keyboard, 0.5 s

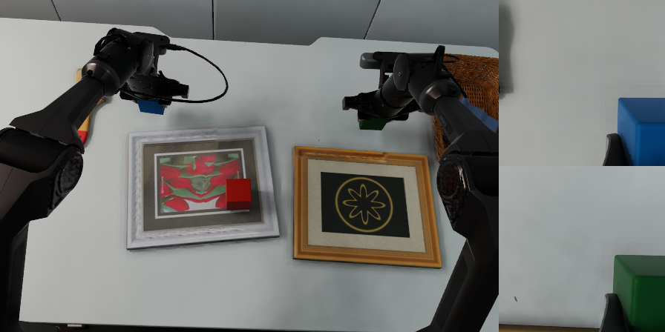R 310 772 479, 1 98 21, 100 -1 0, 49. L -159 777 506, 0 98 21, 99 2 -11, 50. Camera 852, 5 91 42, 100 -6 0

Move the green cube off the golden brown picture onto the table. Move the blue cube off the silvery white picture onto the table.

R> a2 f53 w28 x44 L> a22 f45 w18 e3 x41
